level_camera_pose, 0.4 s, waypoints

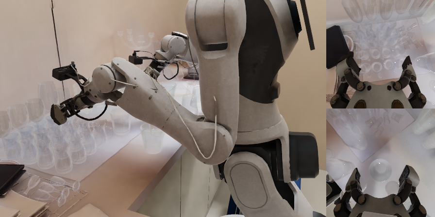R -108 377 1221, -61 74 -30, -44 0 90, 114. L -301 348 898, -68 59 43, 54 0 84, 121. Camera 509, 0 35 94, 100 1 0
R473594555439574470456500590114 L425587475432559543554500584121

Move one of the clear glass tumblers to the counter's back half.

R474606555440574470455500589113
